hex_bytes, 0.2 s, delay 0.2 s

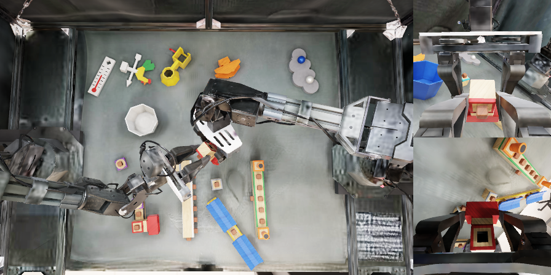R 24 728 35, 6 88 -46, 55 -41 -72, 52. L -7 695 29, 83 20 53, 56 -41 -72, 30. Camera 864, 1 100 10, 100 -1 0

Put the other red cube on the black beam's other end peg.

8377EE81C80C8397FE62883680F8047F683280BB79
